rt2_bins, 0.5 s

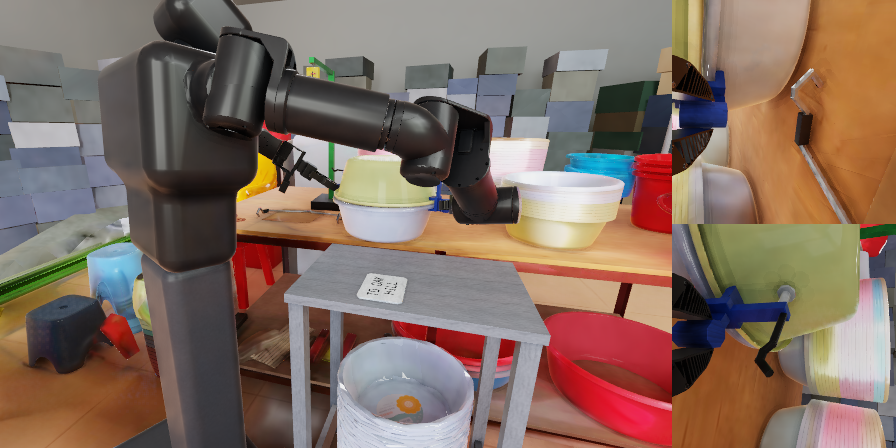R 671 -244 134, 63 74 -24, 76 -65 0, 24. L 632 208 139, 66 -53 -53, 63 77 1, 24. Camera -275 -706 360, 68 68 -28, 71 -71 0

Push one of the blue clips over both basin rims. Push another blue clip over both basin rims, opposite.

0 129 125 128 128 128 128 255 127 130 128 128 128 128 255
